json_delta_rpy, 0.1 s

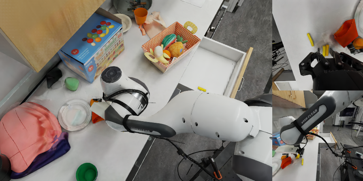R 654 283 11, 0 0 -100, 96 30 0, 48. Camera 348 439 906, 34 -29 -89, -65 -76 0

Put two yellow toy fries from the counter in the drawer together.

{}
